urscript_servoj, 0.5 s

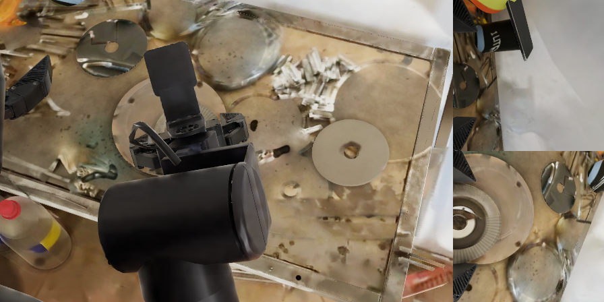R joints 4 -1 38 -135 28 88 23, 363 13 33, 52 35 -78, 56 -83 0, 100. L joints 46 12 7 -146 12 19 -2, 372 232 143, 95 -13 -28, -14 -99 -2, 103. Camera 66 -184 700, 38 18 -91, 32 -94 -5
servoj([0.0644, -0.0108, 0.6574, -2.3626, 0.4898, 1.5282, 0.4011]) # right
rq_move(7) # right
servoj([0.8030, 0.2159, 0.1221, -2.5499, 0.2030, 0.3392, -0.0296]) # left
rq_move(0) # left

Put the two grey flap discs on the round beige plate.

servoj([-0.1304, -0.0092, 0.5359, -2.1068, -0.7936, 1.4386, -0.8107]) # right
rq_move(37) # right
